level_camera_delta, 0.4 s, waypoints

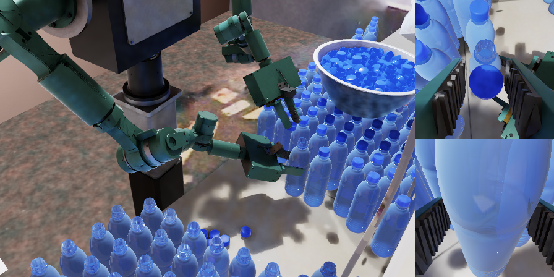R 251 759 839, 93 34 12, 13 -2 -99, 61. L 231 633 876, 43 75 -50, -76 -1 -66, 31. Base. Camera 873, 0 62 78, 100 0 0

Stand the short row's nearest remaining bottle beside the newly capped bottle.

R500501500500500500496 L500505498500499500497 B500500500
